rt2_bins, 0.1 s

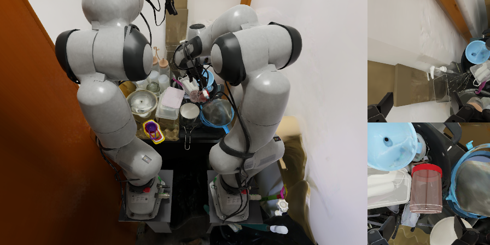R 524 -45 209, 3 -3 -100, -80 -61 0, 90. L 688 65 574, 53 -29 -80, -84 -8 -53, 89. Camera -309 -5 959, 60 3 -80, 2 -100 -2

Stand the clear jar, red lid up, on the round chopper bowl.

0 128 128 122 128 128 128 0 128 128 128 128 128 128 0
